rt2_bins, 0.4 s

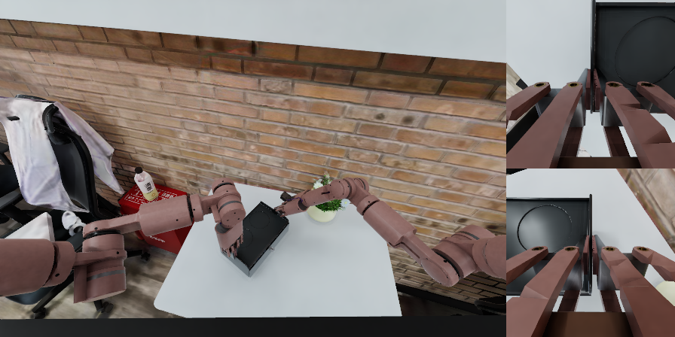R 575 -96 113, 38 43 -82, 76 -65 1, 4. L 398 66 110, -3 -1 -100, 77 -64 -2, 4. Base. Camera 58 1 839, 72 0 -69, -1 -100 0

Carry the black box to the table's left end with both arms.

0 128 128 128 128 128 128 255 128 128 128 128 128 128 255 129 129 136
